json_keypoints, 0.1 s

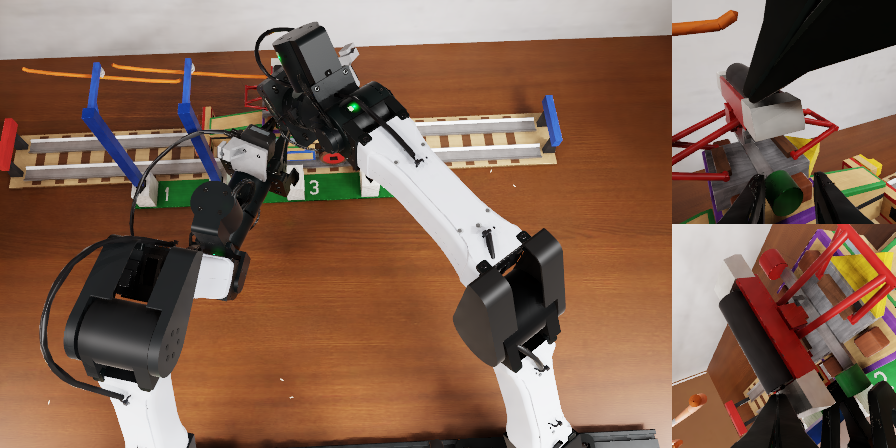R 500 90 219, 58 44 -68, -51 -46 -73, 0. L 483 92 166, 90 -43 6, -44 -90 0, 25. Camera 29 22 899, 37 -1 -93, -4 -100 0
{"right": {"points": [429.5, 37.6, 300.7, 504.7, 94.7, 225.9, 494.5, 85.5, 211.3]}, "left": {"points": [375.6, 144.1, 159.7, 473.6, 71.6, 166.5, 493.2, 112.2, 166.5]}}

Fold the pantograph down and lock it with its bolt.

{"right": {"points": [432.7, 39.9, 282.2, 504.4, 94.9, 202.7, 493.5, 85.4, 188.8]}, "left": {"points": [373.0, 140.4, 154.8, 475.6, 74.5, 161.2, 492.4, 115.8, 161.2]}}
